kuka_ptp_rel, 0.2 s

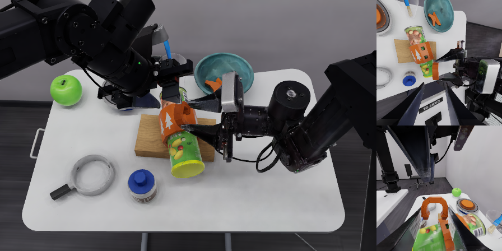R joints 21 119 38 82 -65 -1, 310 -23 193, 9 100 1, 100 -9 -1, 48. L joints -39 97 87 -53 12 -39, 302 16 251, 16 -45 -88, -8 -89 44, 39. Camera -33 -27 708, 53 1 -85, 0 -100 -1

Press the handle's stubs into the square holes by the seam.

R: PTP_REL {A1 -0.02, A2 0.03, A3 0.05, A4 -0.29, A5 -0.07, A6 -0.04}
R: GRIP(30.0)
L: GRIP(40.0)
